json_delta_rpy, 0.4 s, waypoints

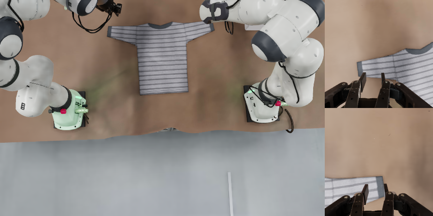R 453 -282 91, 17 1 -98, 6 -100 0, 37. L 428 246 179, 12 -13 -98, -22 -97 10, 36. Camera -287 13 1303, 18 0 -98, -4 -100 -1

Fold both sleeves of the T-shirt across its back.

{"right": {"rotation": {"roll": 0.1, "pitch": 0.0, "yaw": -0.1}, "grip": 0.41}, "left": {"position": {"x": 7.5, "y": 76.3, "z": -63.3}, "rotation": {"roll": 5.0, "pitch": -2.8, "yaw": 15.7}}}
